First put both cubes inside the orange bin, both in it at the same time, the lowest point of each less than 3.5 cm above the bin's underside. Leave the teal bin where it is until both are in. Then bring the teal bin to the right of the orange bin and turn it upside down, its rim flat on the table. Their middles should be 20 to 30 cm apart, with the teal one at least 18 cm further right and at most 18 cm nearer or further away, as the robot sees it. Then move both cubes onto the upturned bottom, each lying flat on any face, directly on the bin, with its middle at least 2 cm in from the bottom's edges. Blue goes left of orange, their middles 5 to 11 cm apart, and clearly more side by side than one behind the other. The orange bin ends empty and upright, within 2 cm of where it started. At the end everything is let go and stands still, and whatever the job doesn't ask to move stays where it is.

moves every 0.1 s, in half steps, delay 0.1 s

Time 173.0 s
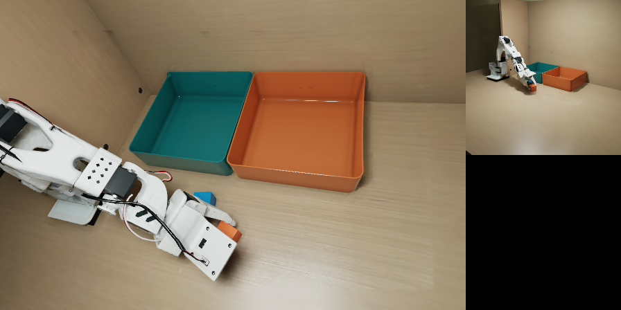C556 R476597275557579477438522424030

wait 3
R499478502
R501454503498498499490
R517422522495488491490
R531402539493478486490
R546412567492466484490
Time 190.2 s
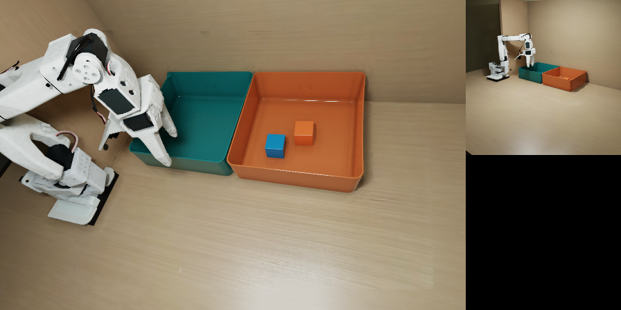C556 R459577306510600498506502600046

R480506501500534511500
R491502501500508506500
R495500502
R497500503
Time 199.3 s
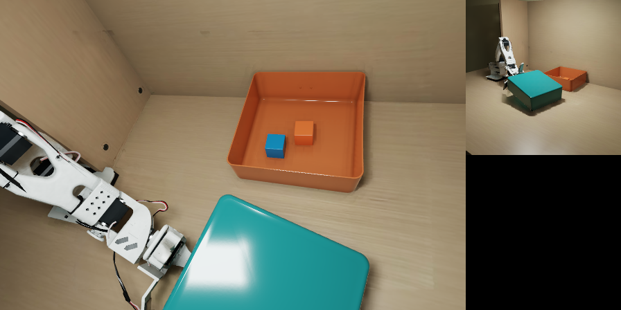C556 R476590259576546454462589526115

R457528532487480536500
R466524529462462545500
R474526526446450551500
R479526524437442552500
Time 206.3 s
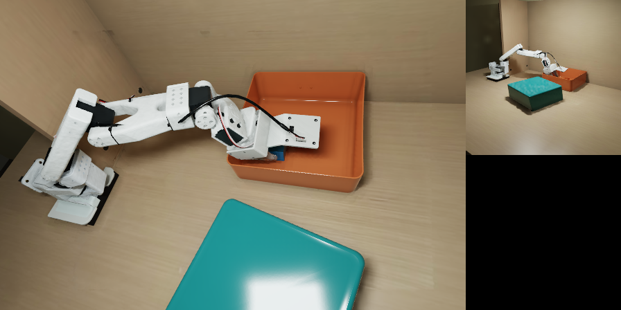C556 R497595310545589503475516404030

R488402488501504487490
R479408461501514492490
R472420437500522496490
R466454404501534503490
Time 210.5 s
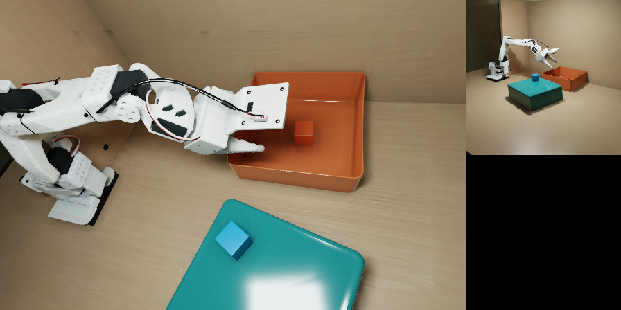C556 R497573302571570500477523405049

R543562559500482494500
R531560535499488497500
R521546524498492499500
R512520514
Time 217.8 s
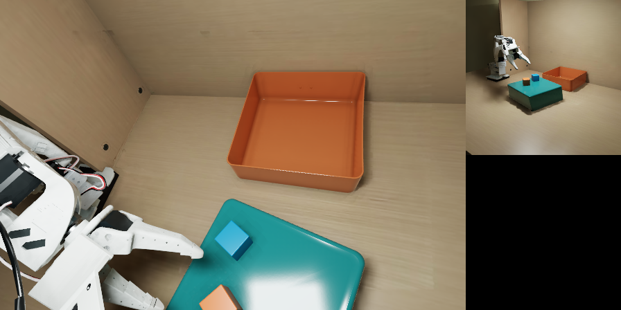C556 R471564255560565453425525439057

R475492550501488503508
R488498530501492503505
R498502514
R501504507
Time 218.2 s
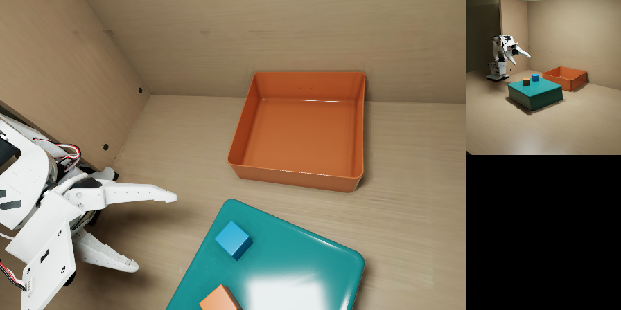C556 R466562262561565456427525436069

R503504508
R503502508
R502504510
R500504506
hold
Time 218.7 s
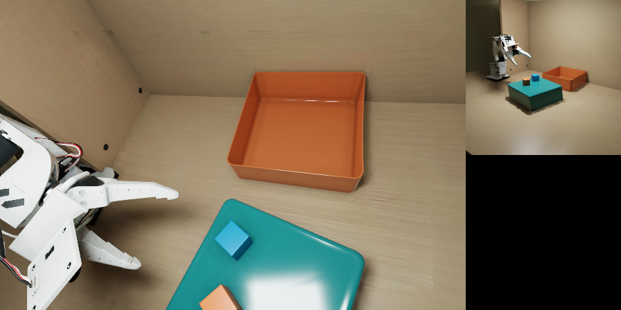C556 R466563263562566457428525435069

hold
hold
hold
hold
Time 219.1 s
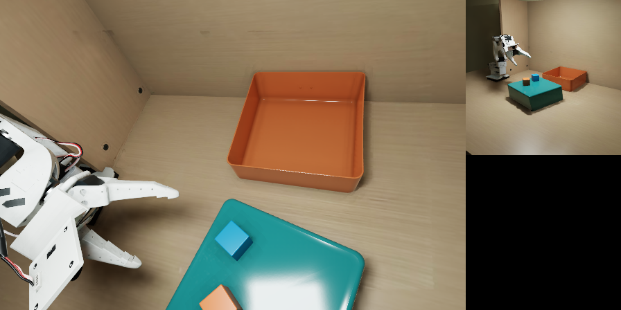C556 R466563263561566457428525435069

hold
hold
hold
hold
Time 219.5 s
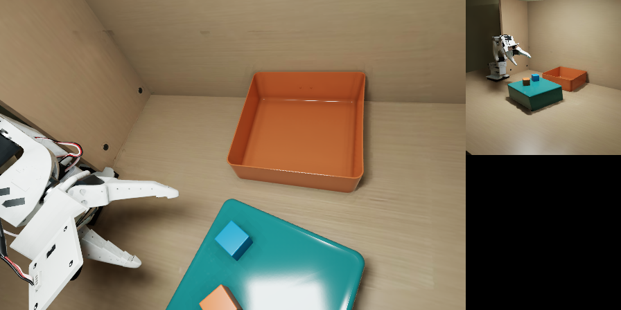C556 R466563263562566457428525435069

hold
hold
hold
hold
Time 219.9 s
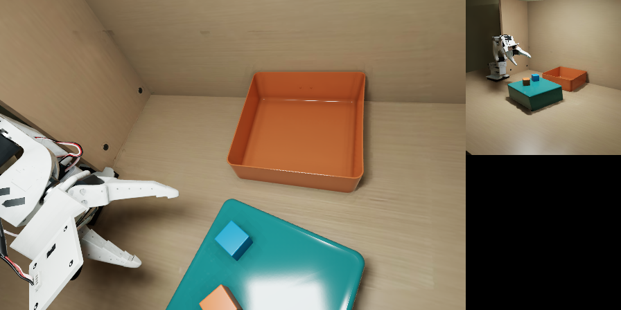C556 R466563263562566457428525435069

done
